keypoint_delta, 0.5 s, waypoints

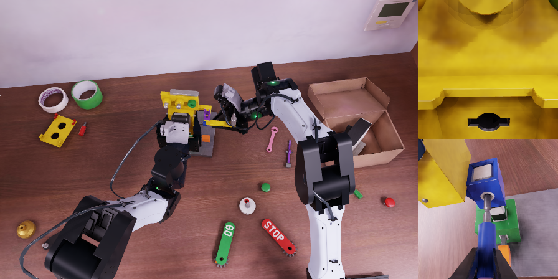R 1 782 466, -86 51 -5, 11 27 96, 13. L -83 714 449, 10 -1 99, 99 1 -10, 64. Camera 919, -2 88 47, 100 2 0

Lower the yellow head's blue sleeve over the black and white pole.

R492501500500501515497494490 L500499500459500504541501496
